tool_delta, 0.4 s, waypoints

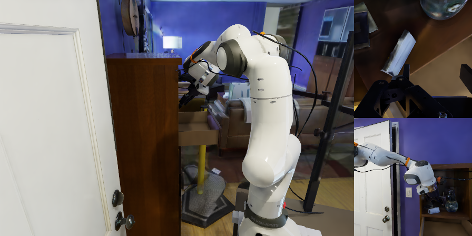R 30 391 1192, -54 81 25, 48 5 87, 70. Camera 102, 0 37 93, 100 0 0

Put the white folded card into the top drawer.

R478499527503498503499
